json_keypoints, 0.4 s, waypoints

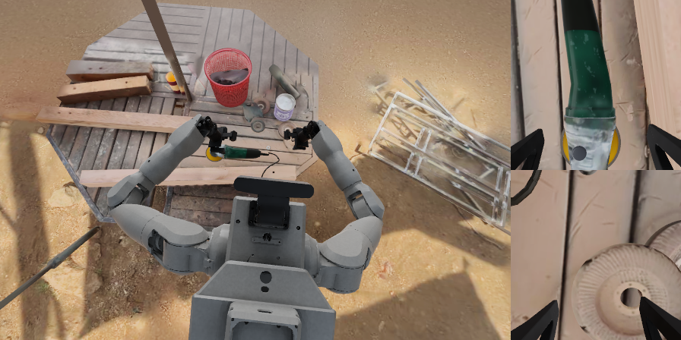R 611 -135 53, 3 35 -94, 99 12 8, 67. L 511 226 147, -1 -35 -94, -100 1 1, 84. Camera -2 31 1299, 33 2 -94, 11 -99 2
{"right": {"points": [607.3, -177.3, 165.4, 567.9, -140.7, 49.7, 653.6, -130.0, 56.3]}, "left": {"points": [512.5, 268.6, 259.4, 459.2, 226.9, 147.6, 562.8, 225.4, 146.7]}}

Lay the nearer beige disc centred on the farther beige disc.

{"right": {"points": [606.2, -184.9, 126.1, 566.8, -148.6, 10.2, 653.6, -138.4, 17.0]}, "left": {"points": [512.4, 268.5, 259.4, 458.4, 226.8, 147.6, 563.3, 225.4, 146.7]}}
